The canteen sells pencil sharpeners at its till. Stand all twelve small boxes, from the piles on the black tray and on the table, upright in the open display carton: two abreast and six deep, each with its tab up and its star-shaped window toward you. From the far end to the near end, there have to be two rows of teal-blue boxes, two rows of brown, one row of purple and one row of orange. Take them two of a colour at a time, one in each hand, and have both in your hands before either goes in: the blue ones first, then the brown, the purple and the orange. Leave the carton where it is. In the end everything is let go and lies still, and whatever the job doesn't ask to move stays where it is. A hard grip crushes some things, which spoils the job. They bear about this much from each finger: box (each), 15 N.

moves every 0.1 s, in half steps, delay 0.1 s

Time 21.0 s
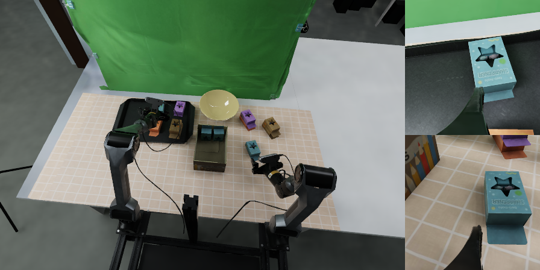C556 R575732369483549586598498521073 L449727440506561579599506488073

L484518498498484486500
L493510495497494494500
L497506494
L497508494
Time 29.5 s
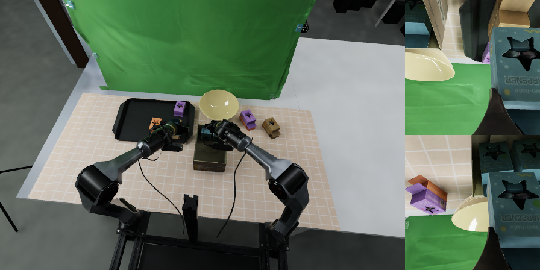C556 R527695391502579561401495511045 L475696395509570571401502510045

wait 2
R500498500
R500494498
R500498500
R498502500
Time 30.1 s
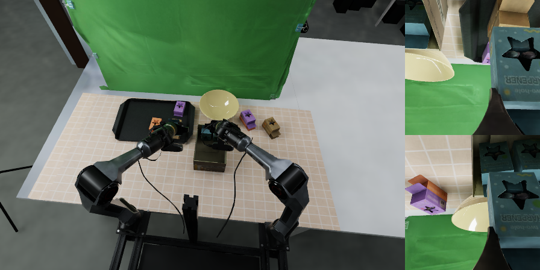C556 R527695391503579561401495510045 L475696395509570571400502510045

R496520502498498500500
R496540504494500499500
R497566506489500495500
R495584507487498495500
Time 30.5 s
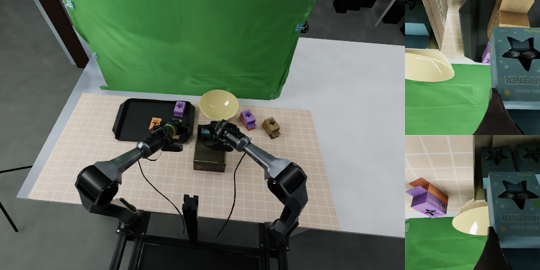C556 R527702391505582557401499510045 L475696395509570571400502510045

R495592511486498498500
R497594512486500498500
R497582512490500499500
R497574510490500499500
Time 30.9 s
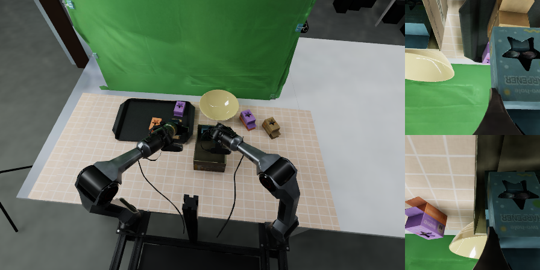C556 R526715393508585552400503509045 L475696395509570571400502510045

R497556512494502501500
R500542514
R500524516
R500510518
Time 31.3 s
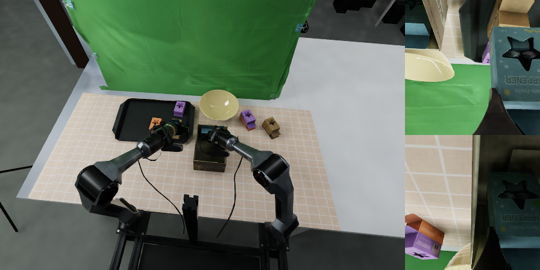C556 R527724394509587548401506509045 L475696395509570571400502510045

R500502516504502504500
R498498516506500503500
R495502513504500504500
R495506511505502506500
